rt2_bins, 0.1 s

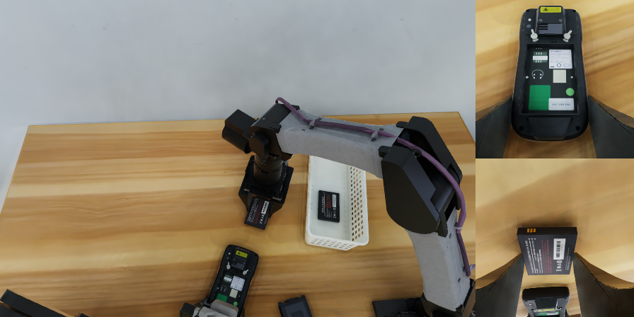R 251 -21 19, -5 -4 -100, -39 -92 6, 49. L 47 74 19, 87 -39 -30, -41 -91 2, 72. Camera -52 85 725, 52 -8 -85, -8 -100 4

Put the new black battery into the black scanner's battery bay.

0 118 132 133 128 129 128 234 128 128 128 128 128 128 167
